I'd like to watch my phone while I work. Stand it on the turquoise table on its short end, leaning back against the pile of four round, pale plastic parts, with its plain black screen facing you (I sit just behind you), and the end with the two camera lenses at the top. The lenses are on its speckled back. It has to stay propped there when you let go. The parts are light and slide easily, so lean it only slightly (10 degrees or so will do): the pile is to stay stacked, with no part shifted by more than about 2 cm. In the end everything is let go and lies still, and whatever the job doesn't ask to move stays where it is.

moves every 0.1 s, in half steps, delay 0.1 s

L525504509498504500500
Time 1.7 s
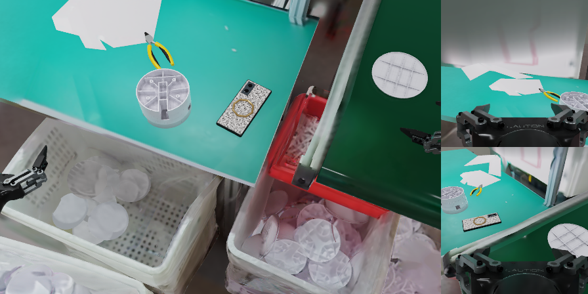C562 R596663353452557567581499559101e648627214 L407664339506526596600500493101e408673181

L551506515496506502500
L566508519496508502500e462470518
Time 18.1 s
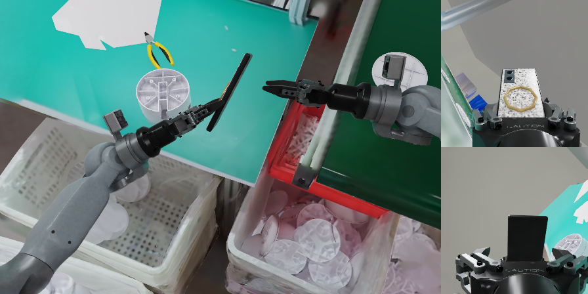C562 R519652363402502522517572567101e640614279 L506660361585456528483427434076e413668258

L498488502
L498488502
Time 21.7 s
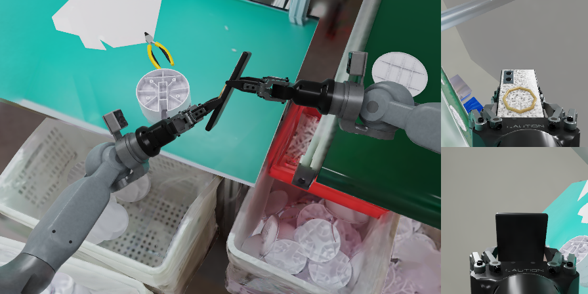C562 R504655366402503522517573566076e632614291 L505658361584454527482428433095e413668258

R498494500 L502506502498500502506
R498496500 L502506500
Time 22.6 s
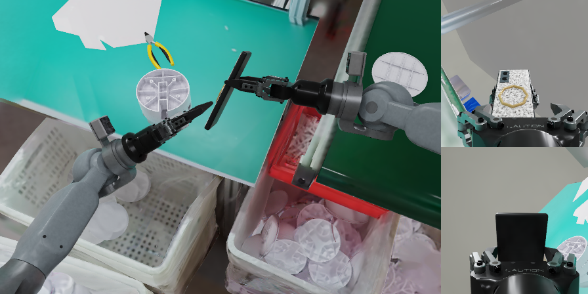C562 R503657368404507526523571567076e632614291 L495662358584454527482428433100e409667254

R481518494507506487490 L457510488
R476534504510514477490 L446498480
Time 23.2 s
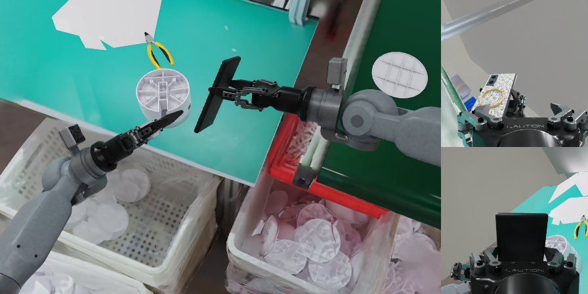C562 R497665370411522540545557568076e631612292 L479662353585455528482427434100e402663249

R471524491508508483490 L447482489
R474532501510512479490 L441480484
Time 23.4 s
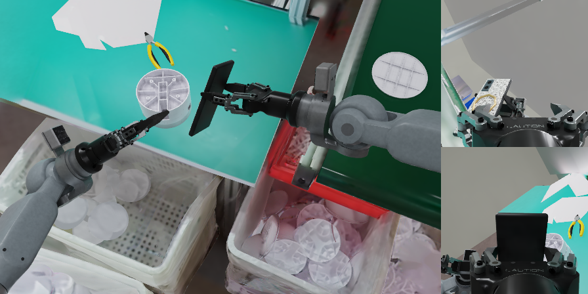C562 R494667370414527544552552568076e629611294 L474660352585454527482427434100e400661246

R472526495508510483490 L445482488
R468530497508512479490 L474492497
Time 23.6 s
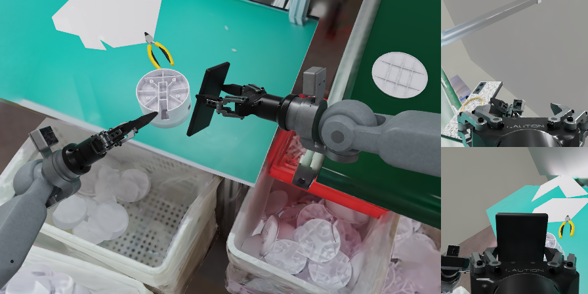C562 R491670370418531549558546567076e627610297 L467658350585454528482427434100e398660245

R466538503513516473490 L496498500
R456538496513516471490
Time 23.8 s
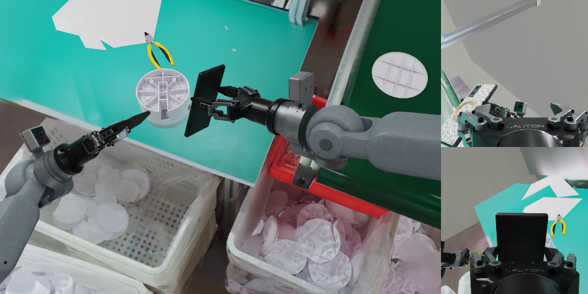C562 R489674372426537556567536565076e622610301 L467658350585454528482427434100e397659245

R458542496513516471490
R462536498513514473490
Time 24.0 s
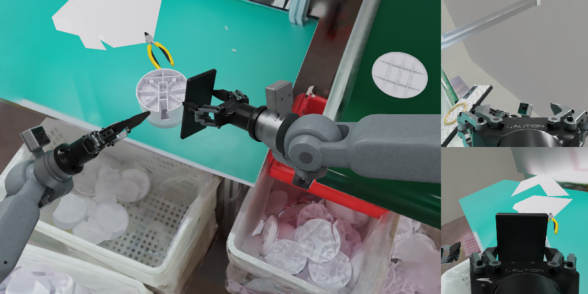C562 R485678372434541563575525561076e615609307 L467658350585454528482427434100e397659245

R470534499510512479490
R476526500508510483490
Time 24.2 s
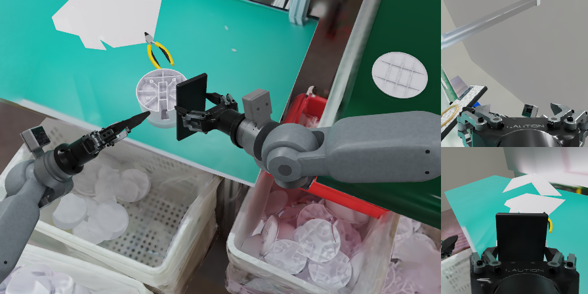C562 R481681372441544568579517559076e607609311 L467658350585454528482427434100e397659245

R488518501503506490490
R492514503505506492490 Le495488506
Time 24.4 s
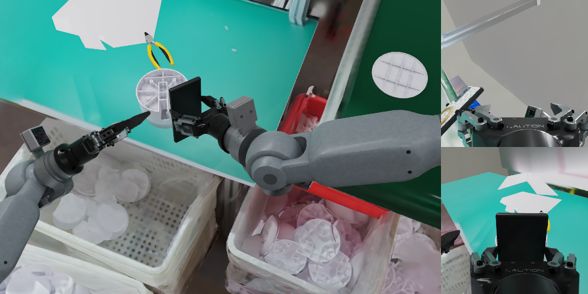C562 R479683372444545569581513557076e603609314 L467658350585454528482427434100e397659245

R493518505505508488490 Le495488506
R488518499503504490490 L500504500
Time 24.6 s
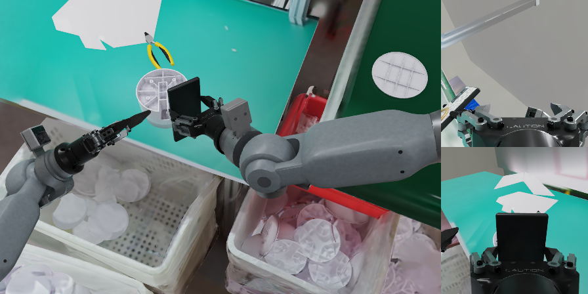C562 R478684372448546572583509555076e599609316 L467657350585454527482427434100e397658245

R494516503503504490490
R495516506505506490490
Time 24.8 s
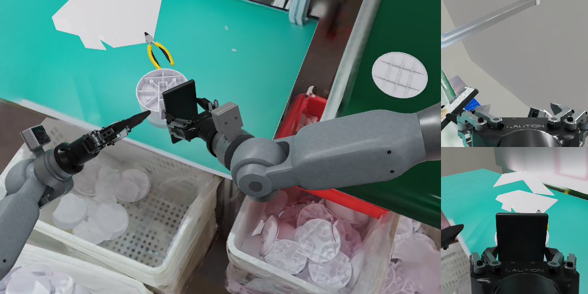C562 R478686373450546573584506554076e596609317 L467658350585454527482427434100e397658245

R492514503505506492490
R494514503503504492490
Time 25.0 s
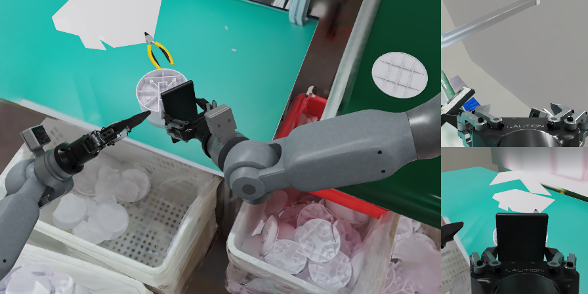C562 R477687373453547575585503552076e593609318 L467658350585454528482427434100e397658245

R498510504503502494490
R502506502
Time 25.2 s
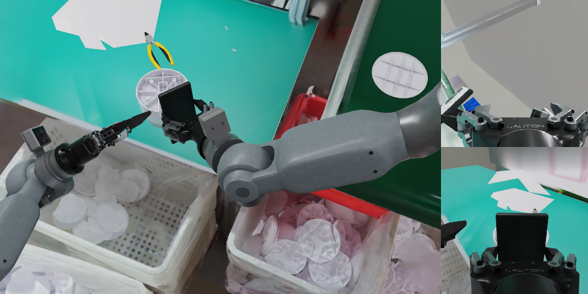C562 R476687373454547576586501551076e591610319 L467658350585454528482427434100e397658245

R504504502
R504504502
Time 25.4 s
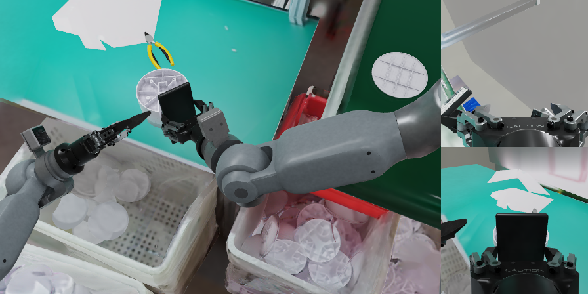C562 R476688373455547576586500551076e590610319 L467658350585454528482427434100e397658245

R504504502
R504502502
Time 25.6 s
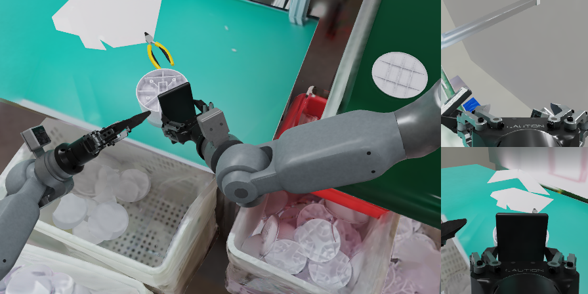C562 R476688373455547576586500551076e590610319 L467658350585454528482427434100e397658245

hold
hold
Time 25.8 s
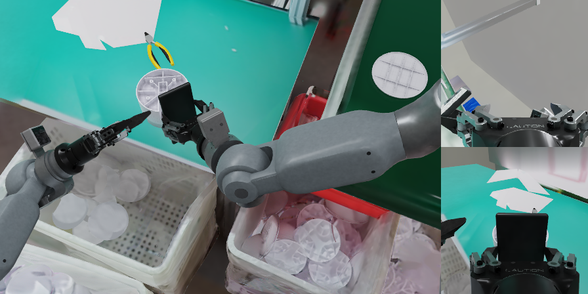C562 R476688373455547576586500551076e590610319 L467658350585454528482427434100e397658245

R497508510
R492516515
R490516515
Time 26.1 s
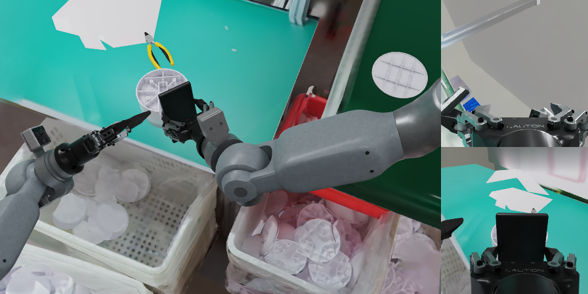C562 R476689375455547576586500551076e590610319 L467658350585454528482427434100e397658245

R493512511
R495510510
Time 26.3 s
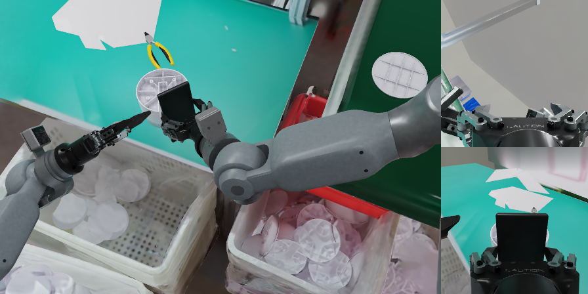C562 R475691376455547576586500551076e589611320 L467658350585454528482427434100e397658245

R495512508
R493512505
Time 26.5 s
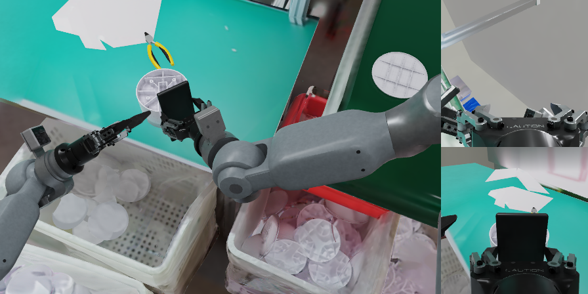C562 R475692377455547576586500551076e588612320 L467658350585454528482427434100e397658245

R496508504
R496506502
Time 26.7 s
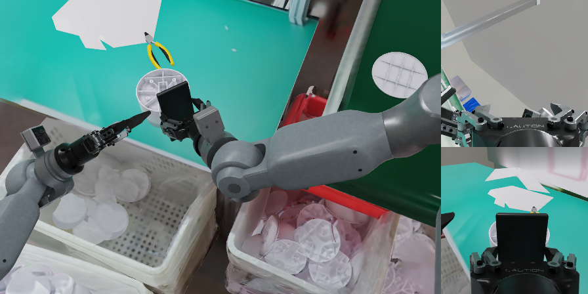C562 R474693377455547576586500551076e587613320 L467658350585454528482427434100e397658245

R498508502
R498506502
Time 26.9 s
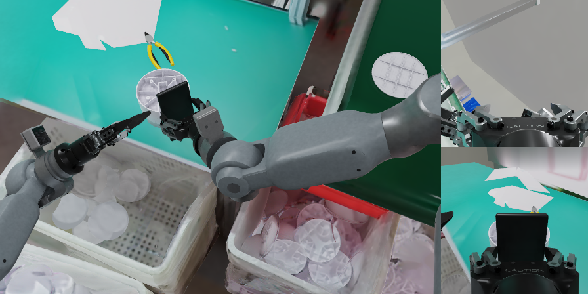C562 R474693378455547576586500551076e587613320 L467658350585454528482427434100e397658245

R498504500
hold
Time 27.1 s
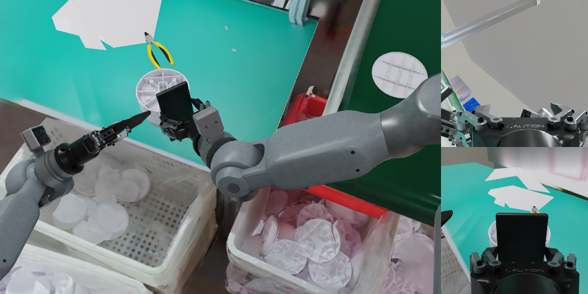C562 R474693378455547576586500551076e587613320 L467658350585454528482427434100e397658245

hold
hold
R498502498498498500526
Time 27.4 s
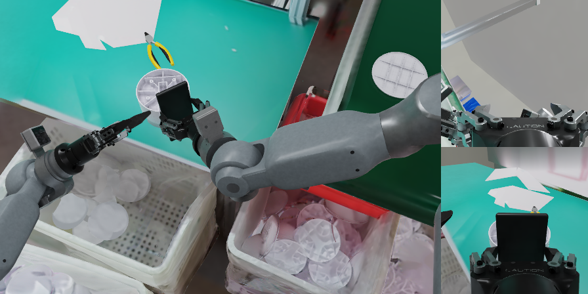C562 R474693378455547576586500551076e587613320 L467658350585454528482427434100e397658245

R500502498498500500526
R502502498500500500522
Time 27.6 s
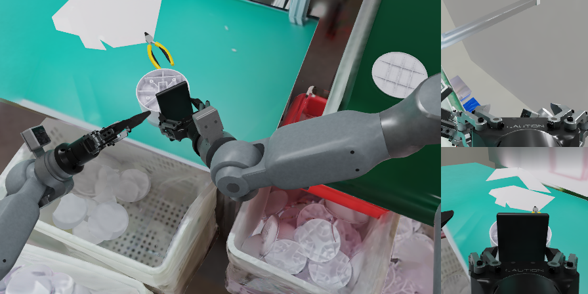C562 R474693378455547576586500551093e587613320 L467658350585454528482427434100e397658245

R500500500500500500508
hold
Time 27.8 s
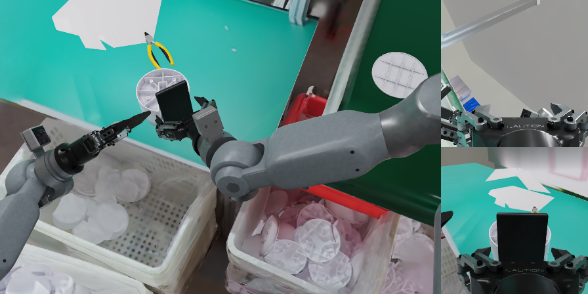C562 R474693378455546576586500551100e587613320 L467658350585454528482427434100e397658245

hold
hold
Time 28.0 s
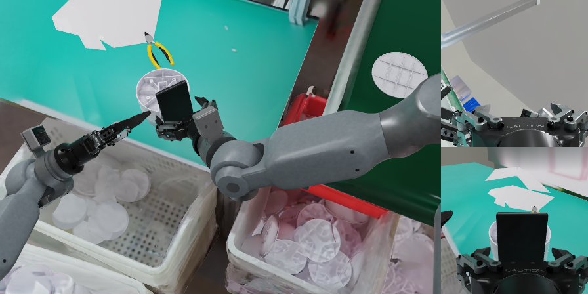C562 R474693378455547576586500551100e587613320 L467658350585454528482427434100e397658245

hold
R510494485
R517488470
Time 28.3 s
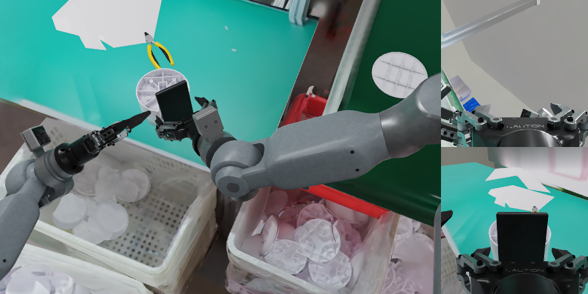C562 R474693377455547576586500551100e588613320 L467658350585454528482427434100e397658245

R525480452
R527476448
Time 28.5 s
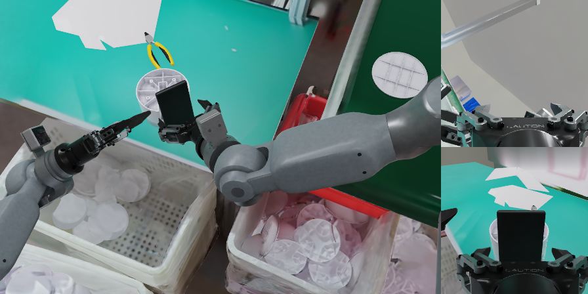C562 R477691373455547576586500551100e590612319 L467658350585454528482427434100e397658245

R525480452
R513488471
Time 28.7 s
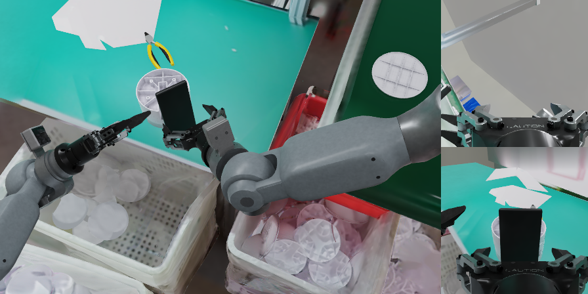C562 R480689368455547576586500551100e593610318 L467658350585454528482427434100e397658245

R510492477
R512488479
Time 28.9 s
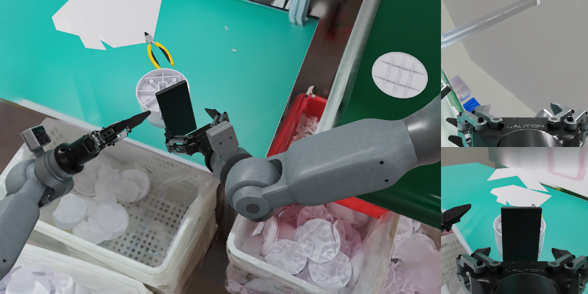C562 R481688366455547576586500551100e594610318 L467658350585454528482427434100e397658245

R512490477
R510490481
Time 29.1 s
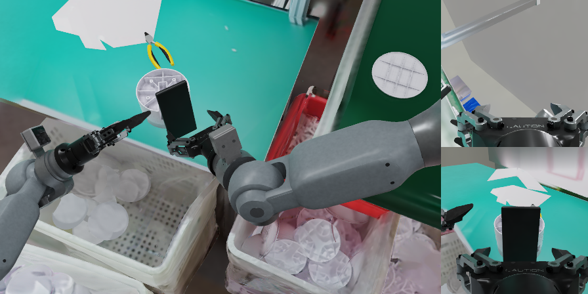C562 R482687364455547576586500551100e595609317 L467658350585454528482427434100e397658245

R510492485
R509492487
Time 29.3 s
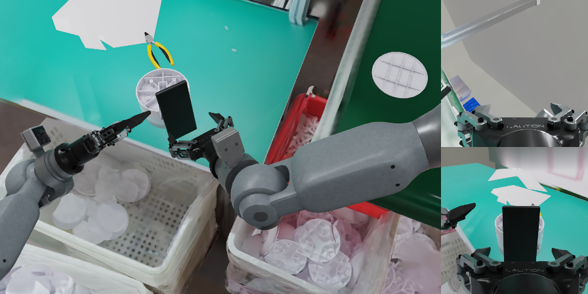C562 R483687362455547576586500551100e596609317 L467658350585454528482427434100e397658245

R507494487
R507494487
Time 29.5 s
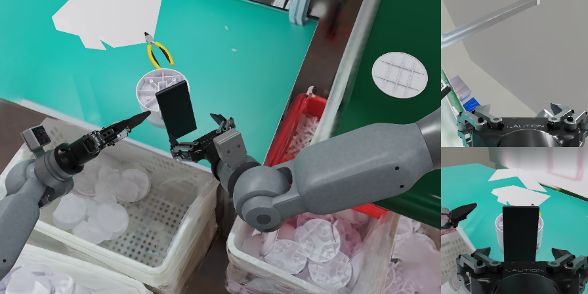C562 R484686361455547576586500551100e597608316 L467658350585454528482427434100e397658245

R507494489
R505496492
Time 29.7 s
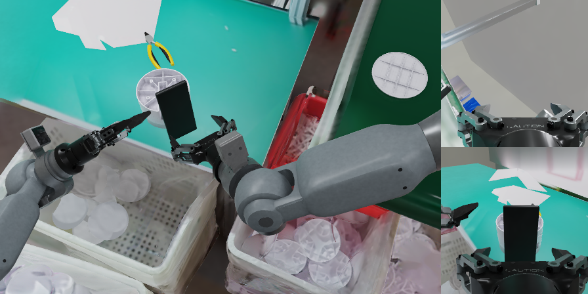C562 R484685360455547576586500551100e598608316 L467658350585454528482427434100e397658245

hold
hold
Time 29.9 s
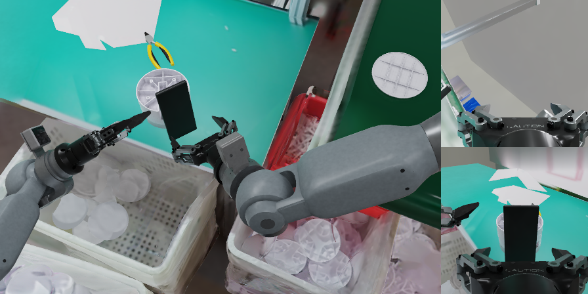C562 R484685359455547576586500551100e598608316 L467658350585454528482427434100e397658245

hold
hold
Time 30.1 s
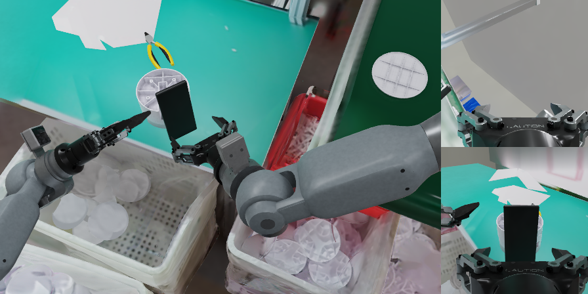C562 R484685359455547576586500551100e598608316 L467658350585454528482427434100e397658245

hold
hold
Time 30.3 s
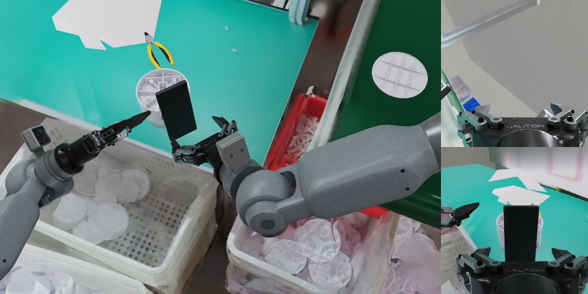C562 R484685359455547576586500551100e598608316 L467658350585454528482427434100e397658245

hold
hold
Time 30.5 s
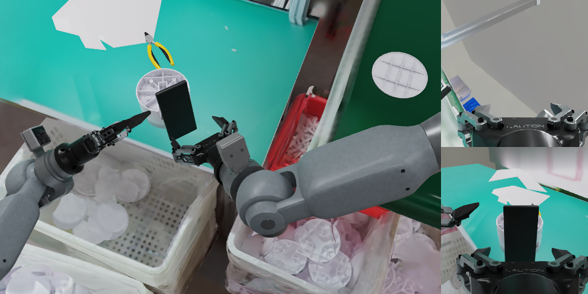C562 R484685359455547576586500551100e598608316 L467658350585454528482427434100e397658245

hold
hold
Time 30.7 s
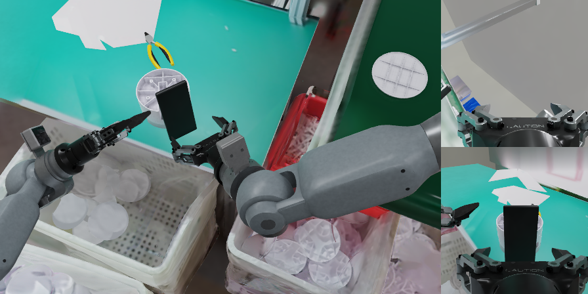C562 R484685359455547576586500551100e598608316 L467658350585454528482427434100e397658245

hold
hold
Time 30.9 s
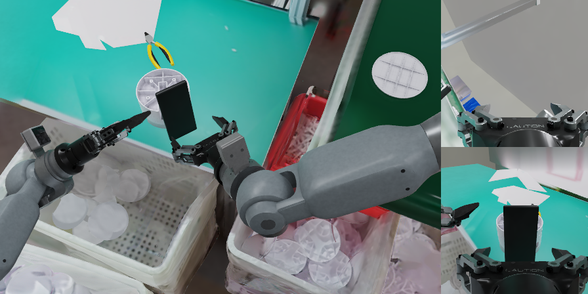C562 R484685359455547576586500551100e598608316 L467658350585454528482427434100e397658245

hold
hold
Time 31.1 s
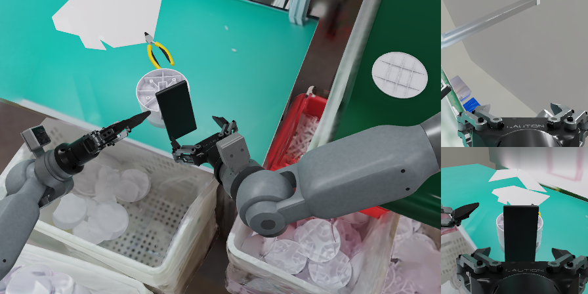C562 R484685359455547576586500551100e598608316 L467658350585454528482427434100e397658245

done
